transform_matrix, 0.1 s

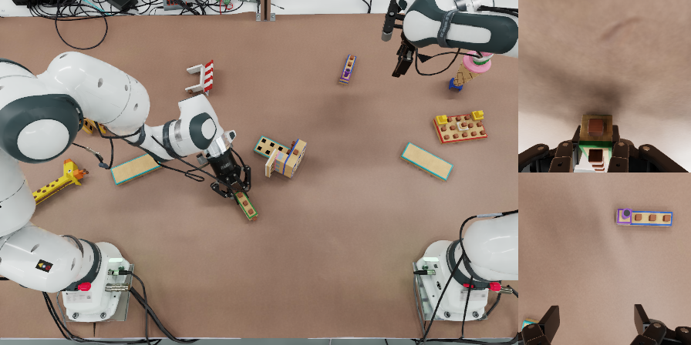R 577 -395 202, 0 0 -100, 95 -30 0, 82. L 208 94 19, -60 -37 -71, 52 -85 0, 32. Camera -89 23 1038, 35 1 -94, 0 -100 -1
right matrix: 0.302 0.953 0.000 0.577 0.953 -0.302 0.000 -0.395 0.000 0.000 -1.000 0.202; gripper: 0.082
left matrix: 0.607 0.522 -0.599 0.208 0.372 -0.853 -0.366 0.094 -0.702 -0.001 -0.712 0.019; gripper: 0.032

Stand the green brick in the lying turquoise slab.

right matrix: 0.303 0.953 0.000 0.577 0.953 -0.303 0.000 -0.395 0.000 0.000 -1.000 0.202
left matrix: 0.602 0.520 -0.606 0.209 0.370 -0.854 -0.365 0.094 -0.707 -0.004 -0.707 0.021; gripper: 0.000
